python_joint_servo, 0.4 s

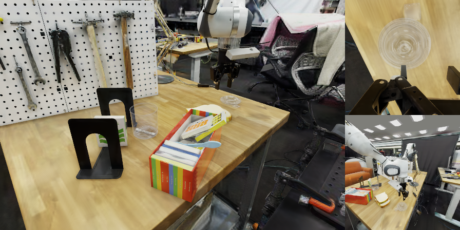R joints 20 55 -43 -101 51 134 -32, 608 -213 67, 1 1 -100, 33 94 1, 61. Camera 132 528 392, 65 -59 -48, -68 -74 -1
arm.servo_j([0.347, 0.956, -0.754, -1.758, 0.897, 2.346, -0.552])
arm.gripper.move(0.061)

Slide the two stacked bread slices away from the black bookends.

arm.servo_j([0.504, 0.983, -0.727, -1.739, 0.894, 2.368, -0.381])
arm.gripper.move(0.076)
